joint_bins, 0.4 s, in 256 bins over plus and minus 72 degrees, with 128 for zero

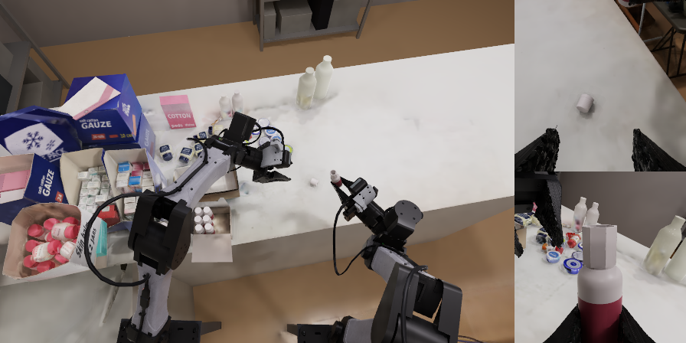R joints -22 93 28 54 -60 -26, 379 -225 160, 78 61 -11, 62 -73 28, 21. L joints -23 128 103 -33 55 60, 425 -95 131, -5 -86 -50, -99 10 -9, 49. Camera 52 -23 878, 44 1 -90, 3 -100 0

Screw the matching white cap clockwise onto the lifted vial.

126 128 125 127 128 128 29 124 152 161 115 125 129 135
